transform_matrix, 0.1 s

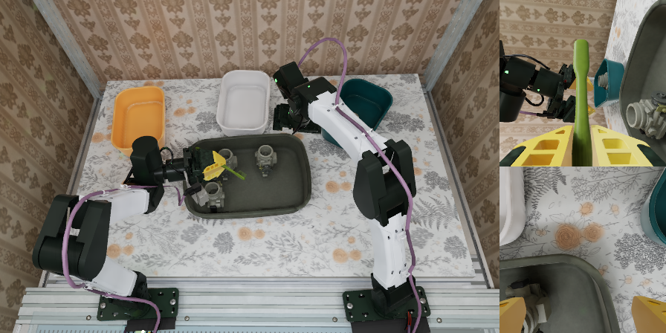R 447 -105 145, 38 1 -92, -9 -99 -5, 71. L 303 92 187, 19 -98 -8, -12 6 -99, 12. Camera -154 -19 956, 50 4 -86, 1 -100 -5
right matrix: 0.919 -0.090 0.384 0.447 -0.103 -0.995 0.012 -0.105 0.381 -0.050 -0.923 0.145; gripper: 0.071
left matrix: -0.974 -0.124 0.189 0.303 -0.197 0.056 -0.979 0.092 0.111 -0.991 -0.079 0.187; gripper: 0.012

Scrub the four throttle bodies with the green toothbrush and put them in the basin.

right matrix: 0.939 -0.213 0.268 0.464 -0.210 -0.977 -0.042 -0.175 0.271 -0.016 -0.962 0.144; gripper: 0.072
left matrix: -0.974 -0.124 0.189 0.302 -0.197 0.056 -0.979 0.092 0.111 -0.991 -0.079 0.187; gripper: 0.000
